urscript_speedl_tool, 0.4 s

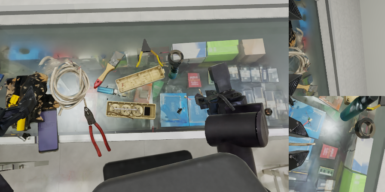R 211 845 195, -13 91 38, 95 0 31, 28. L -349 631 181, 9 56 82, 99 3 -14, 103. Camera 867, 0 97 22, 100 0 0

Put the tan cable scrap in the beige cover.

speedl(in_tool([-0.006, 0.000, 0.015, 0.00, 0.00, 0.00]), a=5) # right
rq_move(185) # right
speedl(in_tool([0.000, 0.000, 0.000, 0.00, 0.00, 0.00]), a=5) # left
rq_move(0) # left
